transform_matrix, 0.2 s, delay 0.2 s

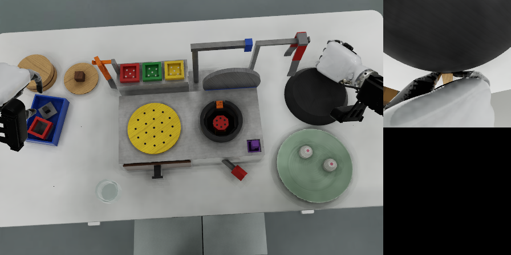R 569 -377 10, 41 -32 -85, 61 79 0, 17, tips -1 128 192, -1 167 211, -15 120 159, -37 126 154, -58 132 150. L 431 314 217, 3 -19 -98, 96 -26 8, 35, tips 5 102 200, 7 170 213, 18 115 159, 40 119 155, 62 123 151. Camera 150 -4 866, 30 1 -95, -5 -100 -3
right matrix: -0.672 0.614 0.414 0.569 0.521 0.789 -0.325 -0.377 -0.526 -0.002 -0.850 0.010; gripper: 0.017; thumb: -0.001 0.128 0.192; index: -0.001 0.167 0.211; middle: -0.015 0.120 0.159; ring: -0.037 0.126 0.154; little: -0.058 0.132 0.150
left matrix: 0.274 0.961 0.034 0.431 0.946 -0.263 -0.190 0.314 -0.174 0.085 -0.981 0.217; gripper: 0.035; thumb: 0.005 0.102 0.200; index: 0.007 0.170 0.213; middle: 0.018 0.115 0.159; ring: 0.040 0.119 0.155; little: 0.062 0.123 0.151

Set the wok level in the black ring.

right matrix: -0.677 0.614 0.406 0.568 0.521 0.789 -0.325 -0.380 -0.520 -0.008 -0.854 0.015; gripper: 0.000
left gripper: 0.041; index: 0.007 0.169 0.213
